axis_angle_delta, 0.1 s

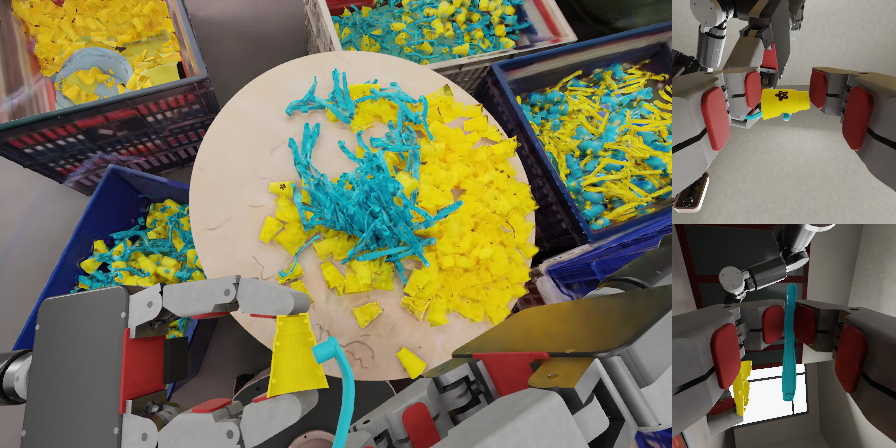R 293 2 474, -31 92 25, 12 -22 97, 11. L 369 17 399, 4 -93 38, 100 5 3, 51. Camera 393 9 668, 27 -10 -96, -7 -99 9

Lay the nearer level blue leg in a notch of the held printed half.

right position: -0.2 1.8 0.6; rotation: 0.36 0.90 0.23 4.4
left position: 0.0 0.0 0.4; rotation: -0.31 0.82 -0.49 2.0; gripper: 5.1
